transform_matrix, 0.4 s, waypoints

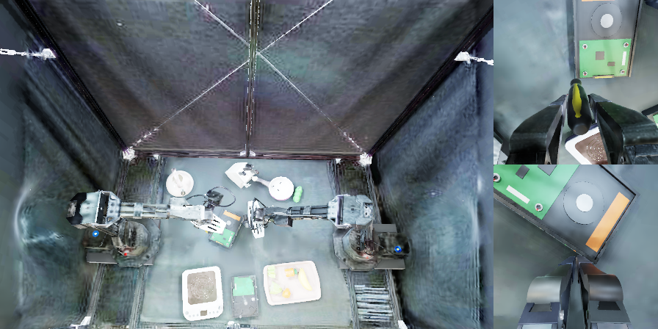R 91 8 27, 10 37 -92, 96 19 19, 0. L 40 156 134, 7 -4 -100, -37 -93 1, 20. Camera -234 23 1242, 45 -1 -89, 1 -100 2
right matrix: -0.246 0.964 0.104 0.091 0.907 0.191 0.375 0.008 0.341 0.186 -0.921 0.027; gripper: 0.000
left matrix: 0.925 -0.374 0.066 0.040 -0.373 -0.927 -0.038 0.156 0.075 0.011 -0.997 0.134; gripper: 0.020

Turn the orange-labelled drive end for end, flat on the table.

right matrix: -0.211 0.971 0.111 0.118 0.914 0.156 0.375 0.022 0.347 0.180 -0.920 0.019
left matrix: 0.994 -0.057 0.090 0.018 -0.057 -0.998 -0.006 0.141 0.091 0.001 -0.996 0.136; gripper: 0.000
